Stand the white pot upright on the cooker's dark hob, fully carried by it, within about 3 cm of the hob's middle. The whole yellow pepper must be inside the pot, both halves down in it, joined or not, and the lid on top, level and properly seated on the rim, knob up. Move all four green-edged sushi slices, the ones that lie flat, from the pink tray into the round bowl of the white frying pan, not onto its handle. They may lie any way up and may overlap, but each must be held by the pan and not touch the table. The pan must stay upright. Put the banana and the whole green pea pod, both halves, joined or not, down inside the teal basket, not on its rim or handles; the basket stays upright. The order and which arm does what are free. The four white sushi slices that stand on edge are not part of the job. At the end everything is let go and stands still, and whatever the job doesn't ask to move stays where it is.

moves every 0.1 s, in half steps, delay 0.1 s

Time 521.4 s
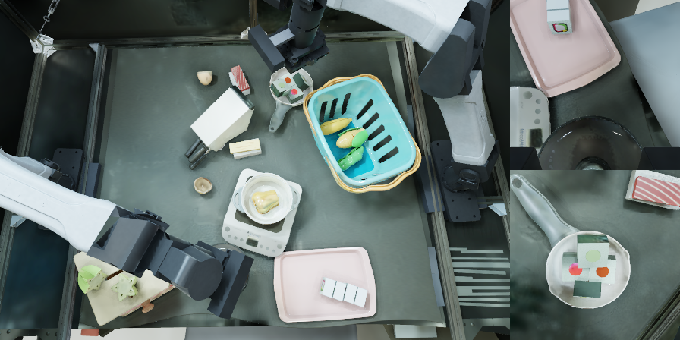C574 R526658364494600504450493586046 L481661248555581479461502408022

L524434583500478498490
L526440583500478496490
L525452585500478496490
L529458587500480496490
L529466589500482496490
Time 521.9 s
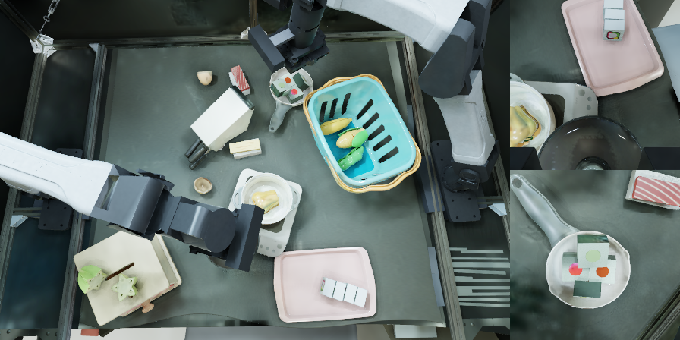C574 R526658364494600504450493586046 L485654264557581487475502403022

L529472589500484496490
L520474558500490496490
L519480552500494496490
L519484546500496496490
L519488548500496496490
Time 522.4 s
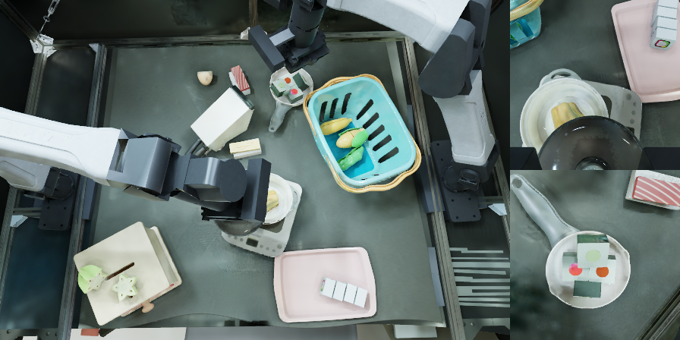C574 R526658364494600504450493586046 L488653278559581495487503401022

L518488538
L520490536500496496490
L521492528
L521494526
L523496529500498496490
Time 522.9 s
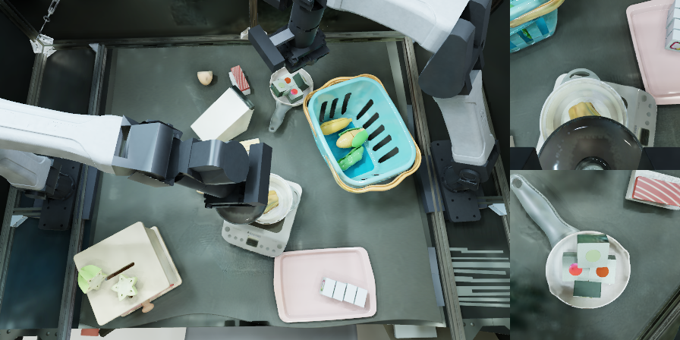C574 R526658364494600504450493586046 L489653284559581496490503401022

L523498527
L524498525
L522498524500500498490
L522498522
L522494518
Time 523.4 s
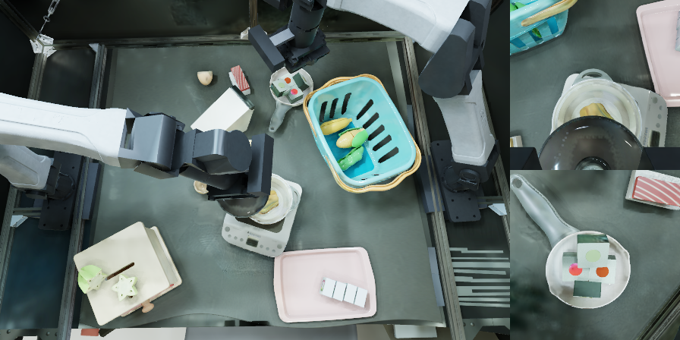C574 R526658364494600504450493586046 L490654288559581497492503400022

L521492512
L521488508
L519488508
L519488508
L519490508
L515492508
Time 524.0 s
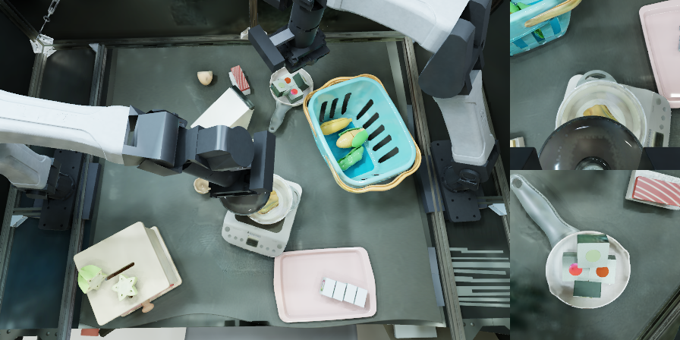C574 R526658364494600504450493586046 L491654289559581497491503400022

L510496505
hold
hold
hold
hold
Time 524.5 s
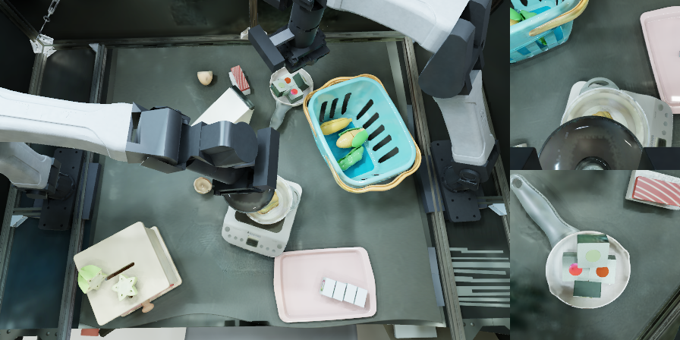C574 R526658364494600504450493586046 L492653290560580497491503400022

hold
L517504490
L532508479
L530508481
L524514480
L518516478
L523514476
